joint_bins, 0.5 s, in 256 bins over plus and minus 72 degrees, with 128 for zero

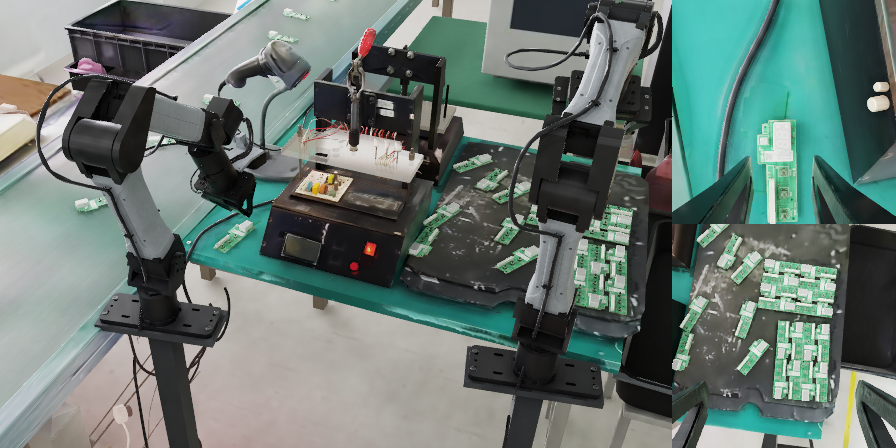R joints -14 76 98 -83 -6 -11, 275 -361 313, 49 -2 -87, -2 -100 1, 98. L joints -8 73 39 -32 5 10, 271 256 63, 38 -15 -91, -34 -94 1, 40. Camera -876 -176 883, 80 17 -58, 21 -98 0

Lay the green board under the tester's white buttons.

128 128 128 128 128 128 255 126 139 126 139 127 126 103
